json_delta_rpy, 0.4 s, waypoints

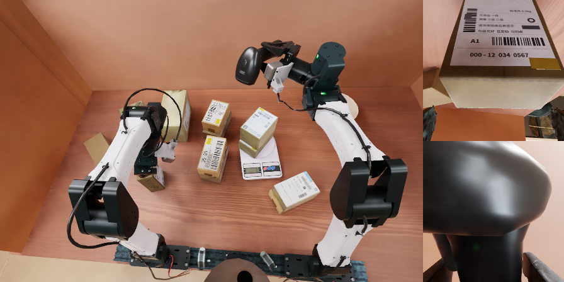R 533 -66 393, 54 84 7, 20 -21 96, 55. L 272 325 170, -14 45 -88, -96 -28 1, 91. Camera -3 3 822, 49 12 -86, 7 -99 -9

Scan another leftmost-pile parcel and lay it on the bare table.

{"right": {"grip": 0.17}, "left": {"position": {"x": -4.8, "y": 1.6, "z": -65.9}, "rotation": {"roll": 0.6, "pitch": -0.3, "yaw": 0.2}}}
